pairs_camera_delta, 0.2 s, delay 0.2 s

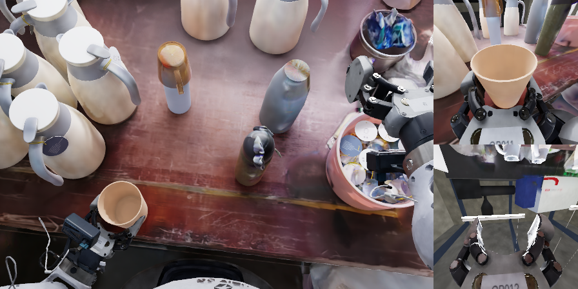R 236 -108 496, -7 -79 61, -100 5 -5, 103. L -201 133 797, 51 -79 34, 86 49 -15, 93. Camera 874, 3 -34 -94

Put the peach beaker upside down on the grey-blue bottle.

R: position x=+11 y=-3 z=-7 rotation rx=+0.6 ry=-0.8 rz=-0.8 grip=+1 | L: grip=-41
